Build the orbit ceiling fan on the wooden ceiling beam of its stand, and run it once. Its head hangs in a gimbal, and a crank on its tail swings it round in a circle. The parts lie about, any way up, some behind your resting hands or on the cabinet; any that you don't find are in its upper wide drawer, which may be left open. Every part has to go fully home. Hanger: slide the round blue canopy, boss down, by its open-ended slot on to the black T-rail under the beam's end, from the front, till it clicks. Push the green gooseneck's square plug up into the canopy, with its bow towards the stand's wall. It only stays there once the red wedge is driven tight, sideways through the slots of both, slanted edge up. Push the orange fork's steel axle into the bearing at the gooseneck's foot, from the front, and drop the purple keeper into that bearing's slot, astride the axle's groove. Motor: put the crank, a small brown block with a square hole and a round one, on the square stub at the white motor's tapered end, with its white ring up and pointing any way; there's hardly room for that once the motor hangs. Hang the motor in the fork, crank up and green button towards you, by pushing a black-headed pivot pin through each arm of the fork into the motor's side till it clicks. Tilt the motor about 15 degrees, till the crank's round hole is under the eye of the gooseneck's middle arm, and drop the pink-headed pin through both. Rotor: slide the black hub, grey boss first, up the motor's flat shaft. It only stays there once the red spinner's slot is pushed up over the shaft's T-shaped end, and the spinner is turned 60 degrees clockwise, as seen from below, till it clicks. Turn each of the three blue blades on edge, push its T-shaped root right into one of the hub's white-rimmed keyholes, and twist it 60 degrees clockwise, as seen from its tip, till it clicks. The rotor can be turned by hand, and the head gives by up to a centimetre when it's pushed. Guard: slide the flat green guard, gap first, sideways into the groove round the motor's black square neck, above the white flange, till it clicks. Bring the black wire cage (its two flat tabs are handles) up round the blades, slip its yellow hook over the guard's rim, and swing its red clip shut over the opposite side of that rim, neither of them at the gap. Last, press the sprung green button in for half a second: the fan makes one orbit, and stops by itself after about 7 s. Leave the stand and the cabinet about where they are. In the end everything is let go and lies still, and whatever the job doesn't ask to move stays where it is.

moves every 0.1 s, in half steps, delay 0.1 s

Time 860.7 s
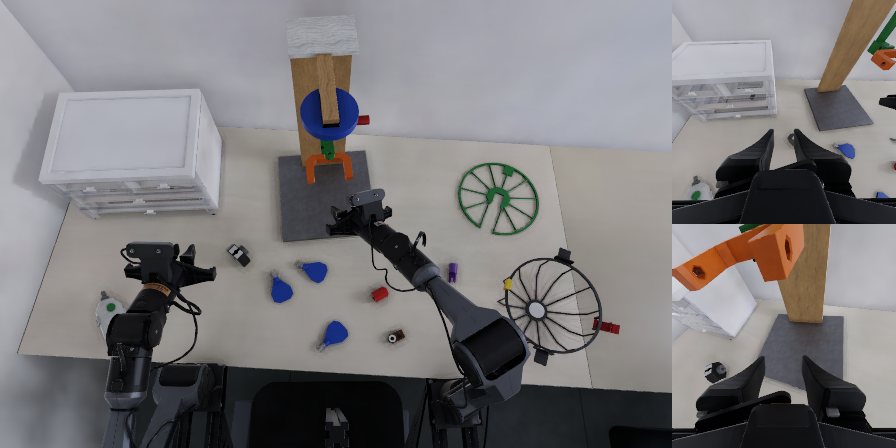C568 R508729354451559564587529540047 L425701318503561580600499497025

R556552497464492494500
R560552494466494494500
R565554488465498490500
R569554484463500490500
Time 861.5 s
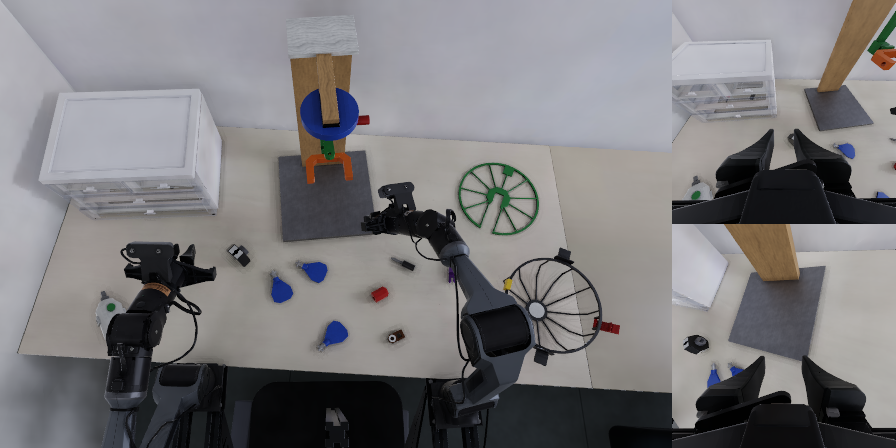C568 R530742351458582539590532530047 L425701318503561579600499497025

R576542473467510488500
R578540469465510486500
R576538469467510486500
R578536467467512486500
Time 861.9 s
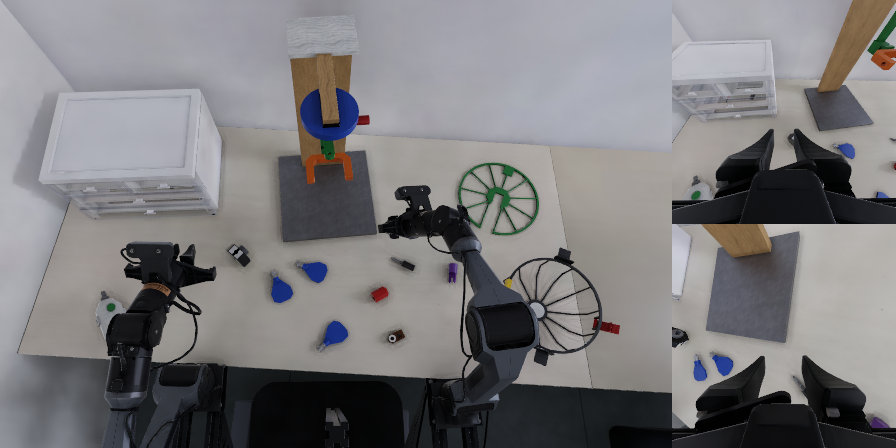C568 R541747347465589530593529521047 L425701318503561579600499497025

R580534465467514486500
R578530465467514486500
R580526463467516484500
R582524459467518484500
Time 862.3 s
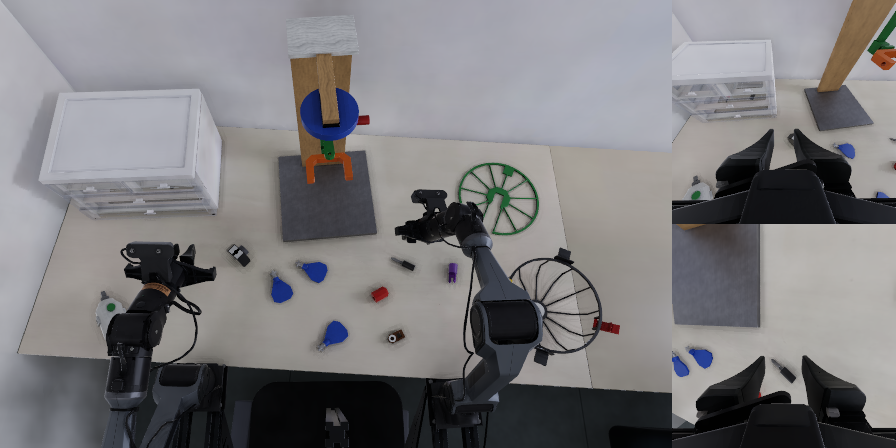C568 R554750343475595519597523510047 L425701318503561579600499497025

R576522459469516486500
R577520457469518484500
R575518457471518484500
R571516457473518486500
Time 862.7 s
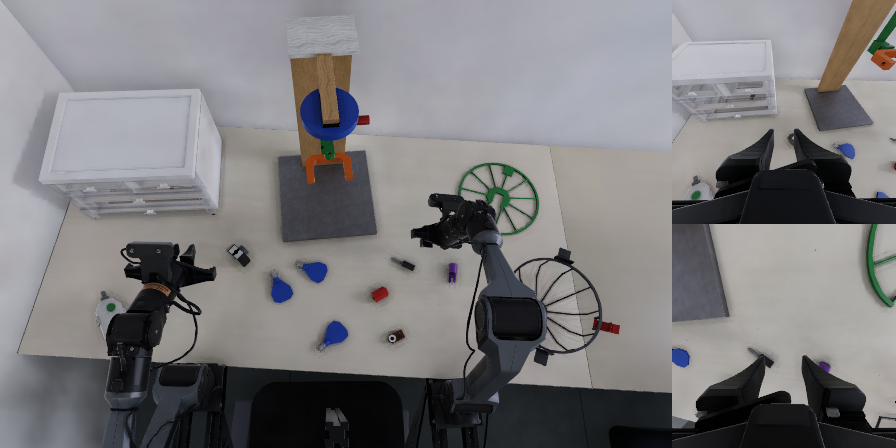C568 R566753338485599507599515498047 L425701318503561579600499497025

R550512467479512489500
R542510471479510491500
R536508474482510493500
R536508474482510493500
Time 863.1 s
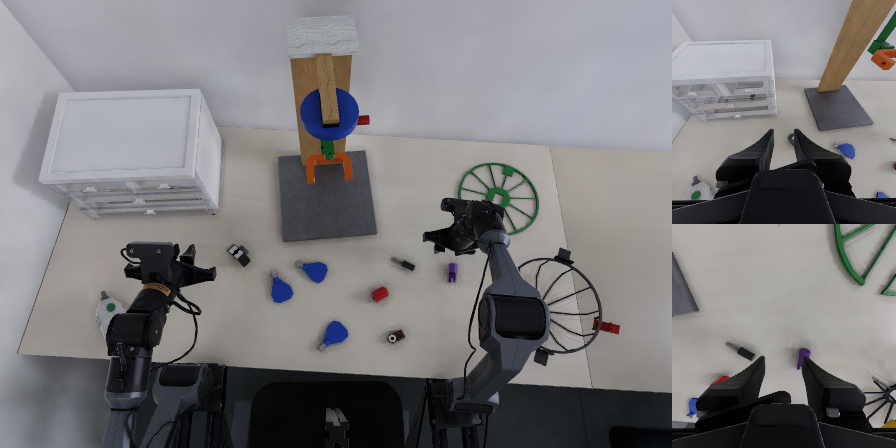C568 R574753334492600499599507491047 L425701318503561579600499497025

R532508474484510495500
R527506478486508495500
R523506481488508497500
R521506481488508497500
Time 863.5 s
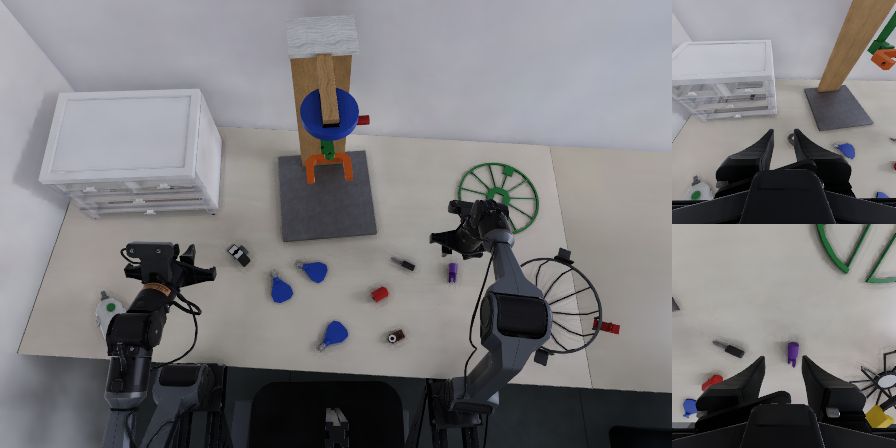C568 R579753331496600495599503486047 L425701318503561579600499497025

R521508481488508497500
R521508481486506497500
R517508483488506497500
R511506485490504499500
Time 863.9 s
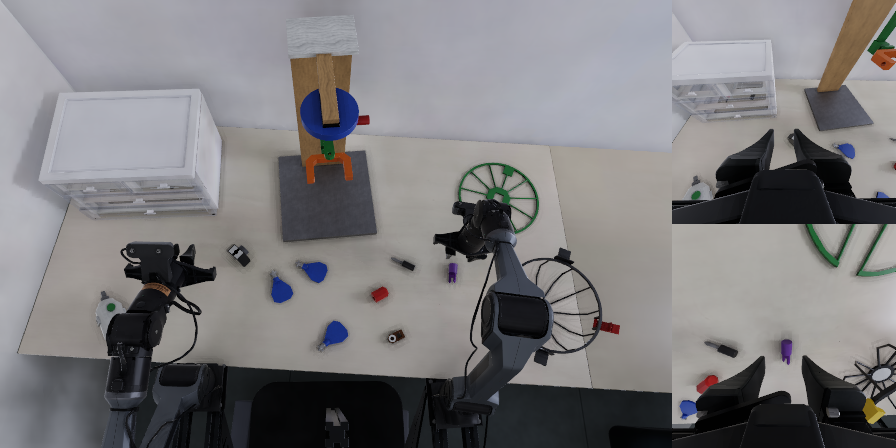C568 R582754330498600492599500484047 L425701318503561579600499497025

R507506488492504500500
R505506488492502500500
R503506490492502500500
R503506490492502500500
R503506488492502500500
R503506490492502502500
R503506490492502502500
R503506490492502500500
R501506490492504500500
R501506490492504502500
R501506490492502502500
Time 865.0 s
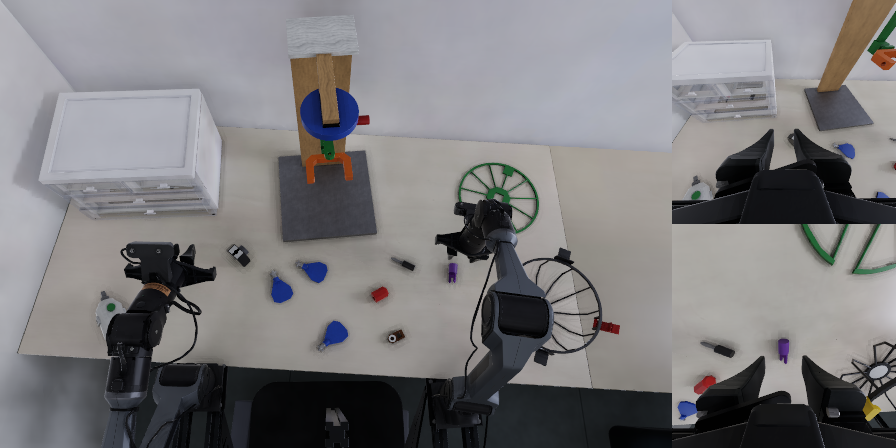C568 R582754330499600492599500483047 L425701318503561579600499497025

R501506490492502502500
R499526486492502500500
R495544482492502500500
R495558480492502500500
R495560480494502500500
R495546484494500500500
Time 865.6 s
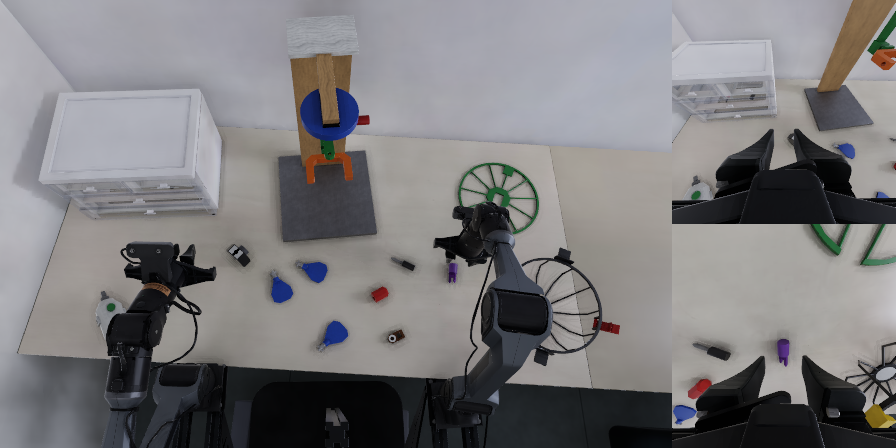C568 R582758328499600490598499482047 L425701318503561579600499497025

R497538486494500500500
R497534486494500500500
R497534486494500500500
R497528486492500500500
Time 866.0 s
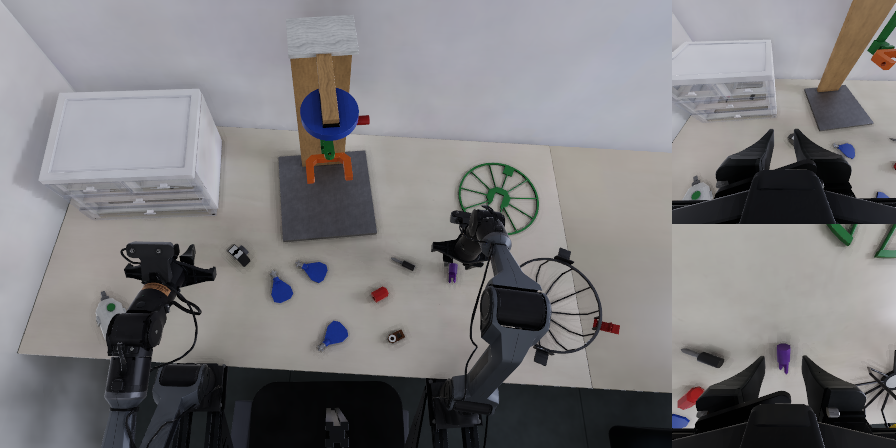C568 R582763327499600491598499482047 L425701318503561579600499497025

R497528486492500500500
R497528484492502500500
R497530484494502500500
R497530484494500500500
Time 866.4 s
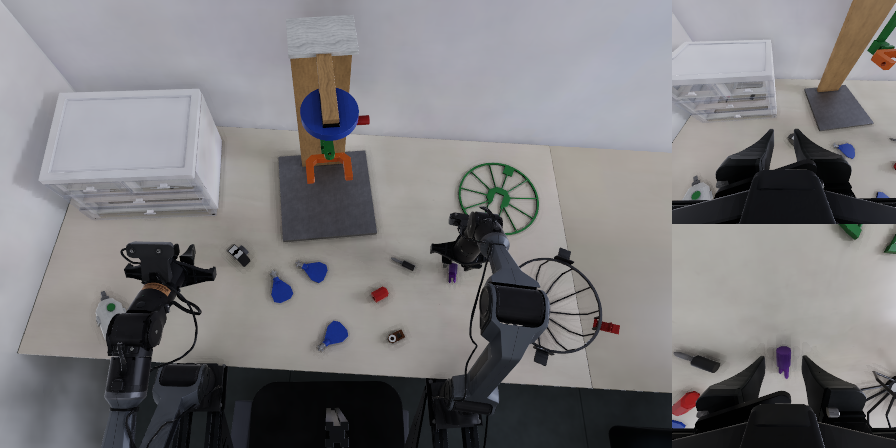C568 R582765327499600490598499482047 L425701318503561579600499497025

R497524486494500500500
R497518486492500500500
R497514486492500500500
R497514486492500502500
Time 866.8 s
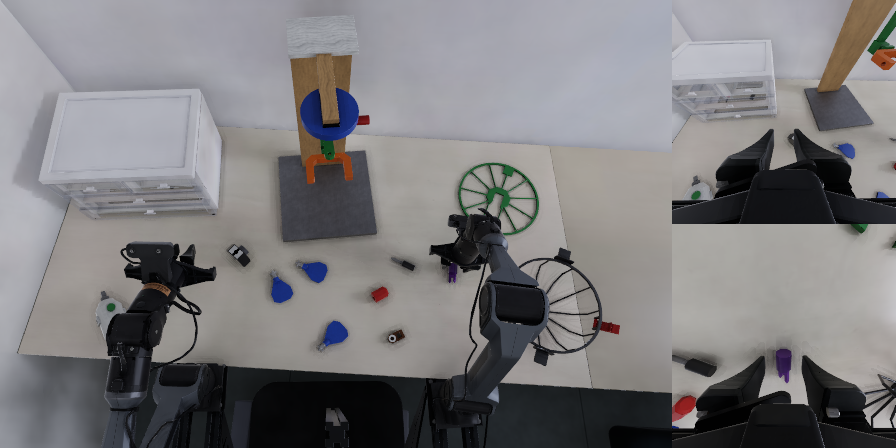C568 R582767327499600491598499482047 L425701318503561579600499497025

R497512486494500502500
R497512486494500500500
R497512488494500500500
R497512488492502502500
R497512486492500502500
R497512488494500500500
R497510490494500500500
R497510488494500502500
R497510488494500502500
R497510488494500500500
R497510488494500500500
R497510488494502502500
R497514484490502503500
R495518480488500503500
R495516480490500503500
R495514484492500502500
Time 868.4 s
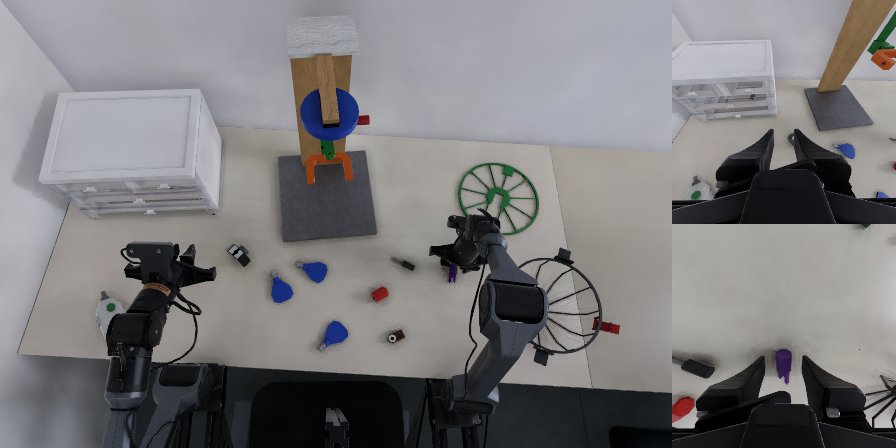C568 R582768327499599490598499482047 L425701318503561579600499497025

R495512486492502502500
R495512484492502502500
R495512484492502502500
R495512486492500502500
R495512486492500502500
R495512486492502502500
R495510486492502502500
R495510486492502502500
R495510486492500502500
R497510486492500502500
R495510486492502502500
R495512484492502502500
R495514482492502502500
R495514482492500502500
R495512482492500502500
R495512484492502500500
R495512484492502502500
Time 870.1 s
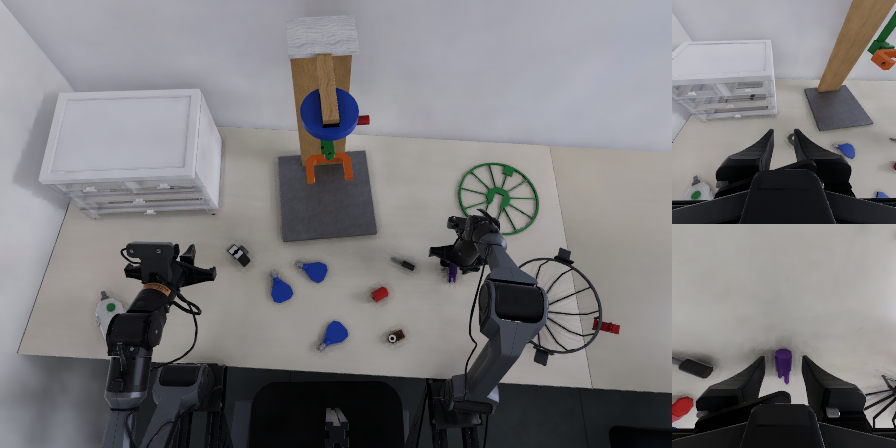C568 R582769326499599489598499482047 L425701318503561579600499497025

R497512484494502502500
R497512484494500502500
R495512484492500502500
R495510486494502502500
R495508488494502502500
R497510488494502502500
R497510486494500500500
R497508488494500500500
R495508488494502502500
R497510486494500502500
R497510486494500502500
R495508486494500502500
R495508488494502502500
R495508488494502502460
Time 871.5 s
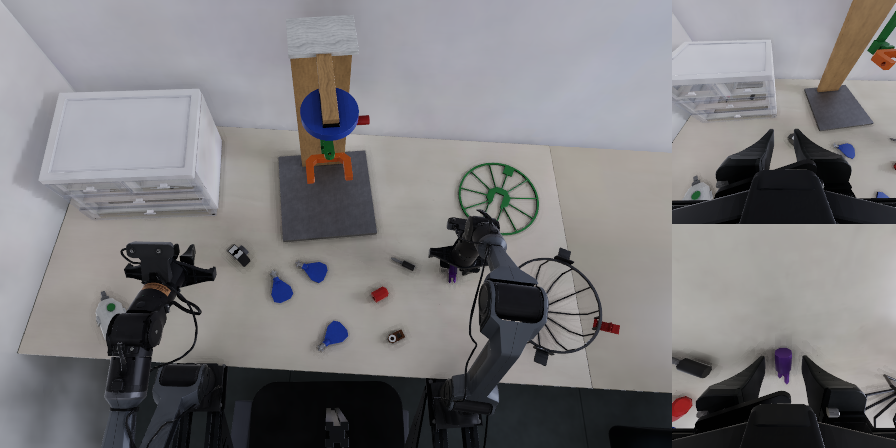C568 R582769325499599488598499482047 L425701318503561579600499497025

R495508488494500502460
R497508488494500500469
R497508488494500500482
R497508488494502502482
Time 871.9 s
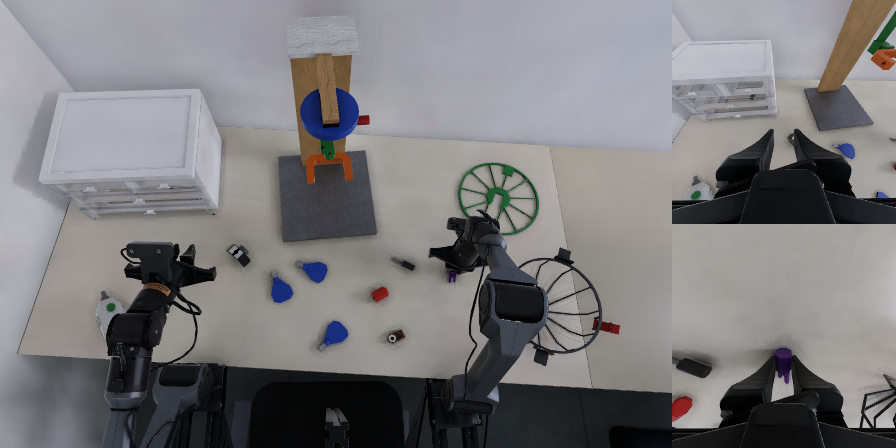C568 R582769325499599488598499482020 L425701318503561579600499497025

R497508488494500502482
R495508488494500502490
R495508488494502502490
R495508488494502502490
R497508488494502502490
R497508488494500500490
R497508488494500500490
R495508488494502502490
R497508488494500502490
R497508488494500502490
R495508488494500502490
R495508488494502502490
R495508488494502502490
R497508488494502502490
R497484490
R495460490496500500490
R497446510504500500490
R496440526510500497490
R495448548520498495490
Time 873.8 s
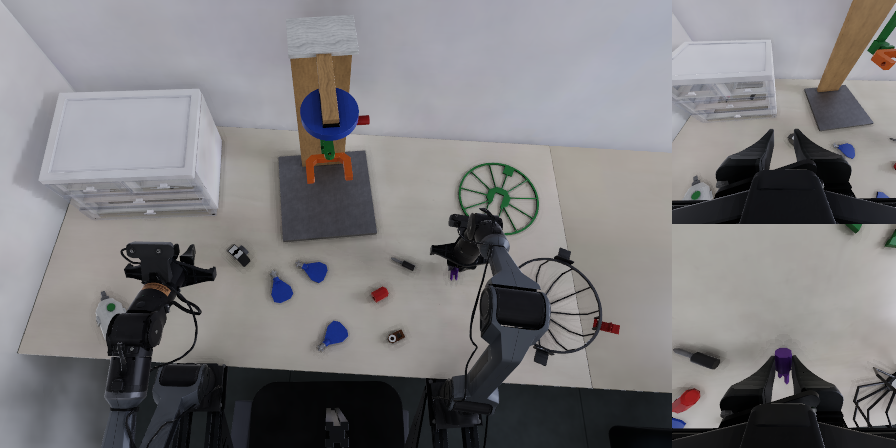C568 R582762328500600493598499482020 L425701318503561579600499497025

R494456563526498494490
R495470552522498495490
R496470560526498494490
R494466570530498494490
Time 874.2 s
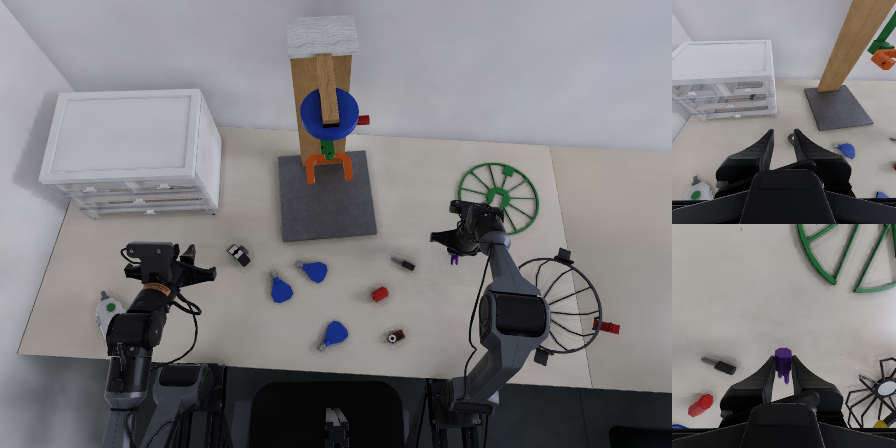C568 R581757336503600504599498483020 L425701318503561579600499497025

R492466571530498494490
R487452579536496496490
R481440587542496495490
R478426594546496495490
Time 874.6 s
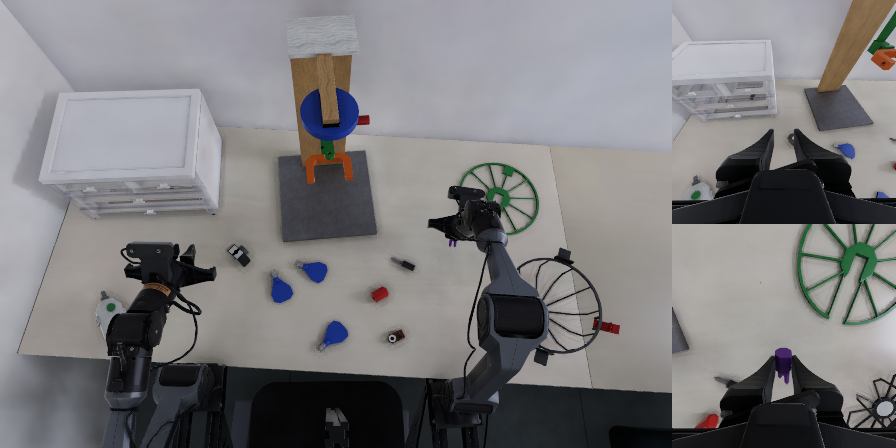C568 R579751347505597522599498485020 L425701318503561579600499497025

R476420596548496495490
R476416592548496495490
R477416588550496495490
R481416583550496493490
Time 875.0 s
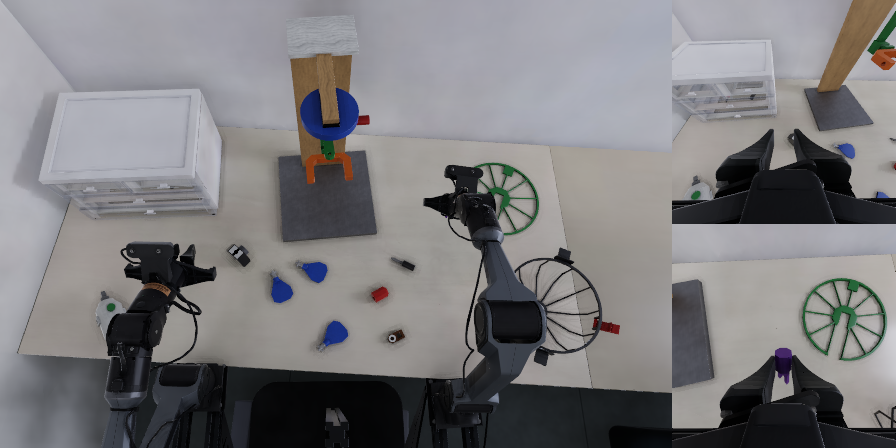C568 R576739363507588547599499487020 L425701318503561579600499497025

R483416581550494493490
R485416577548496491490
R485416575550496491490
R476414568550492491490
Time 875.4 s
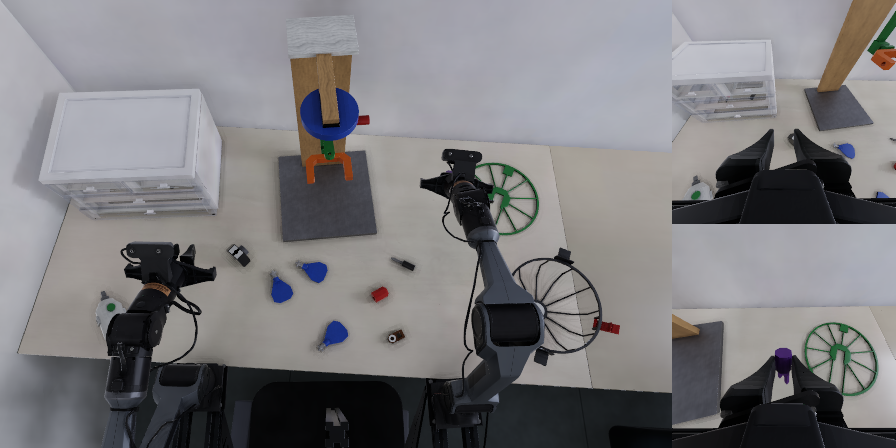C568 R573725377510570571599496489020 L425701318503561579600499497025

R470414562548488493490
R449414553546482497490
R435414544542476501490
R418416535540470503490
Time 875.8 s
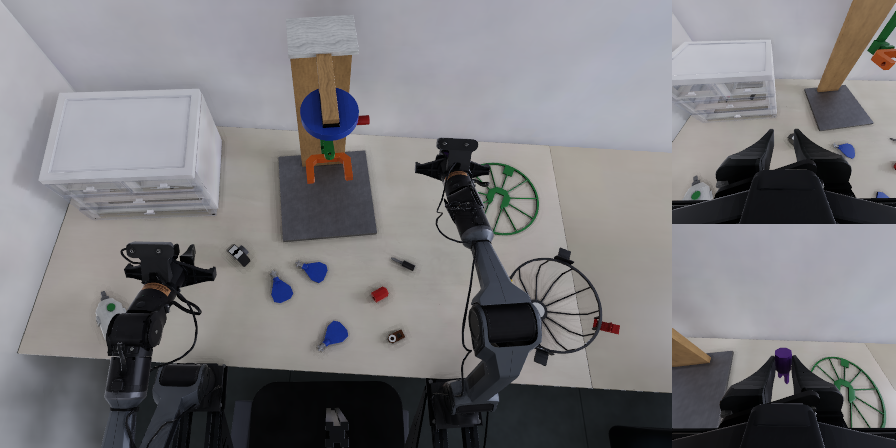C568 R568715385506552585600495495020 L425701318503561579600499497025

R411416526538466506490
R407416516538466506490
R406416510536466506490
R404418502536464506490
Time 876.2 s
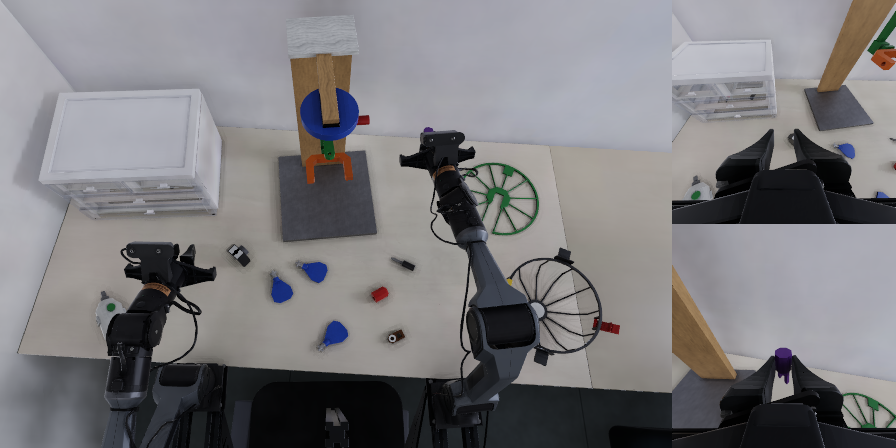C568 R552702389486531594599497516020 L425701318503561579600499497025

R403420494535464508490
R407432484529464508490
R410444478522464507490
R427458479516470505490
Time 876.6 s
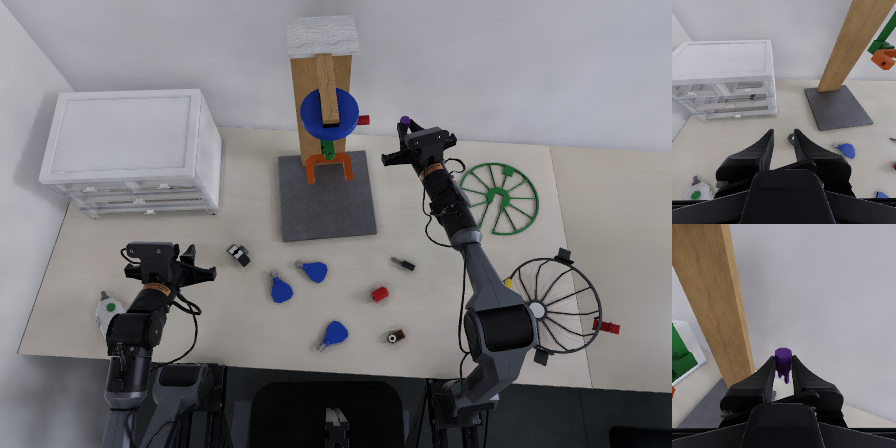C568 R536691388466515593594497535020 L425701318503561579600499497025

R428468472510468505490
R424472467508466505490
R432476468506470506490
R430480462504468504490
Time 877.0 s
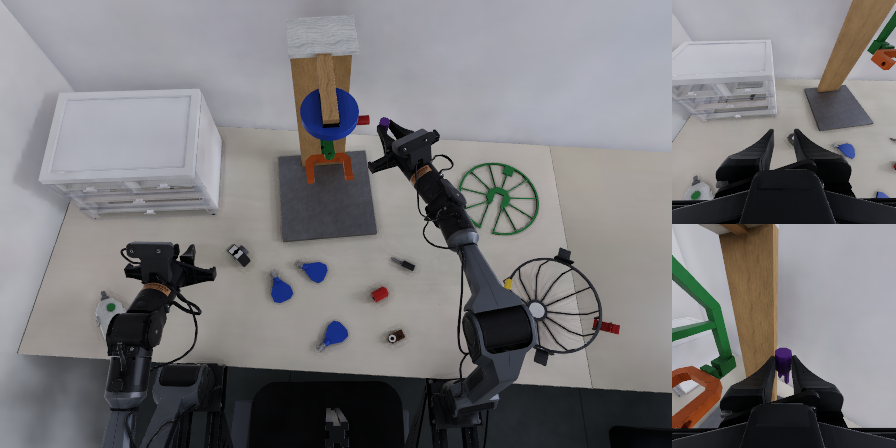C568 R526688384451510587587497549020 L425701318503561579600499497025

R429484456502466502490
R437486460500470502490
R441490462498470502490
R448492465498474502490
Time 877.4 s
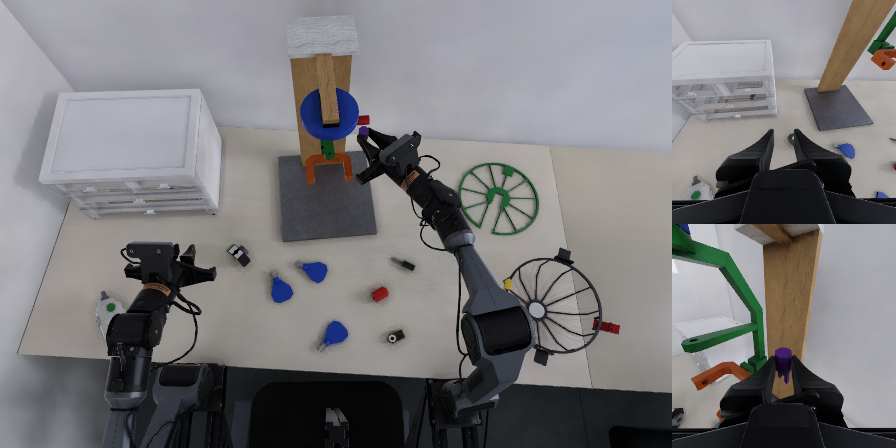C568 R515687377436510576577498564020 L425701318503561579600499497025

R454496469496478500490
R459498479496482500490
R463496486498486500490
R470496494498490502490
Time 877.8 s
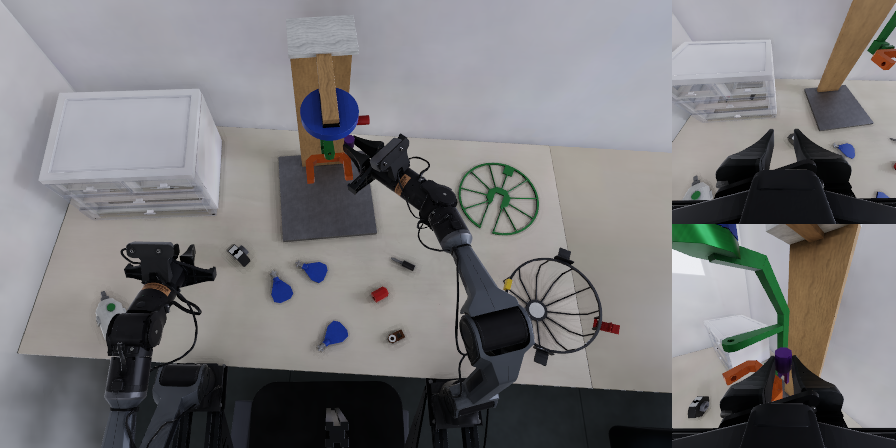C568 R507686371426511567567499574020 L425701318503561579600499497025

R476502500498492500490
R480506507
R483506513
R483506517
